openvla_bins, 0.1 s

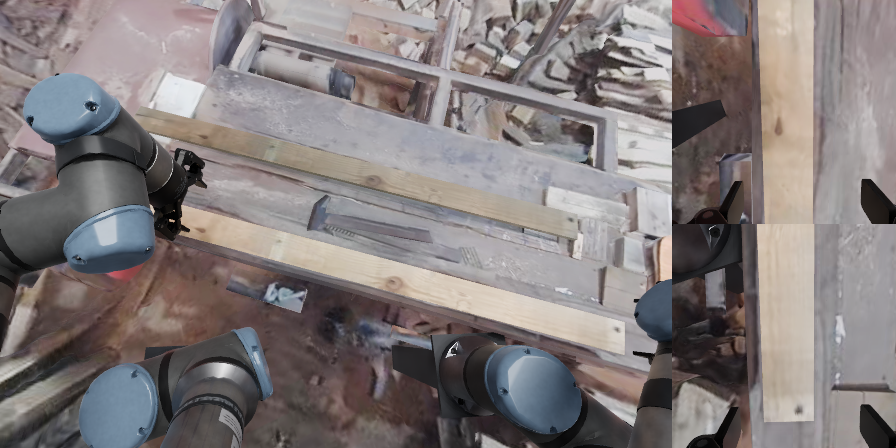R 532 183 579, -1 27 96, 26 -93 26, 87. L -270 -31 623, -2 27 96, 26 -93 27, 87. Camera 750, 3 -33 -94

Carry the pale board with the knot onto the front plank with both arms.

128 128 128 128 128 128 255 128 128 128 128 128 128 255
